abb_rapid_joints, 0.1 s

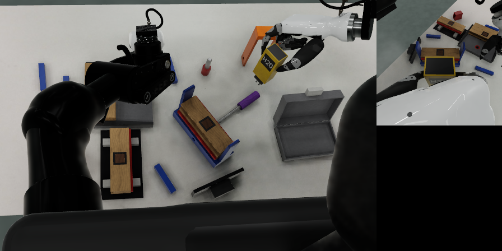R joints 75 -37 0 63 -74 24 32, 434 -120 221, -44 62 -65, 81 58 0, 39, tips -36 115 223, -30 170 204, -40 120 159, -60 125 150, -80 130 142. L joints -67 4 -1 -46 65 -6 36, 538 91 51, 5 -50 -86, 97 22 -7, 78, tips 35 96 227, 26 189 203, 41 123 159, 61 128 151, 82 134 144. Camera 5 181 879, 39 -16 -91, -6 -99 14
T_ROB_R: MoveAbsJ [74.7,-37.2,0.3,62.6,-73.7,23.7,32.1], vmax, fine, tool0;
T_ROB_R: g_MoveTo 38.8;
T_ROB_R: Set_thumb [-36.0,115.4,222.9];
T_ROB_R: Set_index [-29.6,170.4,204.5];
T_ROB_R: Set_middle [-39.6,120.0,158.6];
T_ROB_R: Set_ring [-60.1,125.1,150.1];
T_ROB_R: Set_little [-80.3,130.0,142.2];
T_ROB_L: MoveAbsJ [-67.0,3.9,-0.8,-46.1,64.6,-6.2,35.6], vmax, fine, tool0;
T_ROB_L: g_MoveTo 77.9;
T_ROB_L: Set_thumb [34.9,96.2,226.7];
T_ROB_L: Set_index [25.6,189.4,203.2];
T_ROB_L: Set_middle [40.9,122.6,159.0];
T_ROB_L: Set_ring [61.3,127.7,150.8];
T_ROB_L: Set_little [81.6,134.4,144.4];

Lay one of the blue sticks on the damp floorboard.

T_ROB_R: g_MoveTo 0.0;
T_ROB_R: Set_thumb [-35.9,114.8,223.1];
T_ROB_R: Set_index [-29.7,169.9,204.5];
T_ROB_R: Set_little [-80.2,129.9,142.1];
T_ROB_L: MoveAbsJ [-66.4,1.3,-0.4,-43.6,65.3,-5.3,34.8], vmax, fine, tool0;
T_ROB_L: g_MoveTo 85.9;
T_ROB_L: Set_thumb [34.7,93.8,226.7];
T_ROB_L: Set_index [25.0,191.0,202.4];
